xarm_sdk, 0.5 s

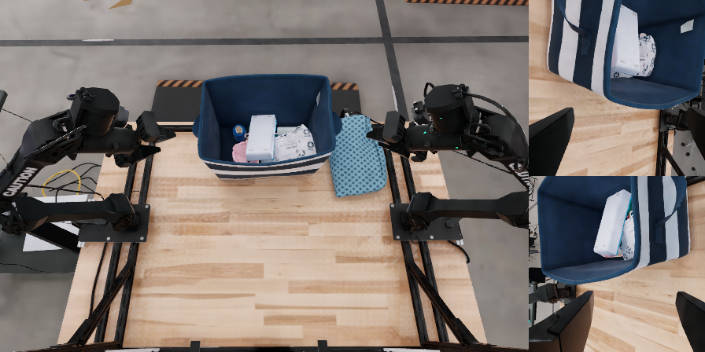R 109 -263 351, 37 67 -65, 2 -70 -71, 55. L 105 266 349, 36 -66 -66, 8 -68 73, 74. Camera -303 13 1024, 42 0 -91, 0 -100 -1
right.set_servo_cartesian([108.9, -262.7, 351.1, -132.3, -16.0, -14.9])
right.set_gripper_position(588)
left.set_servo_cartesian([105.3, 266.1, 349.5, 132.0, -11.4, 18.7])
left.set_gripper_position(784)

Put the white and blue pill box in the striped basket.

finish()
